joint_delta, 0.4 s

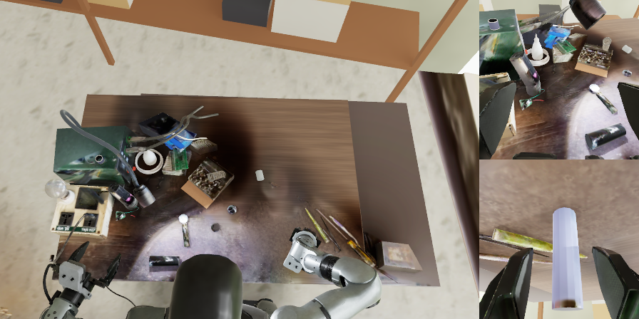R joints -69 -70 99 -15 -50 18 49, 270 -230 43, 42 -22 -88, 45 89 0, 45. L joints 11 18 79 -40 -22 51 -81, 154 295 219, 92 -29 -27, -29 -96 5, 82. Camera 21 -31 1145, 40 1 -92, 7 -100 2

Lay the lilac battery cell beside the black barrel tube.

R500502501501498500502463
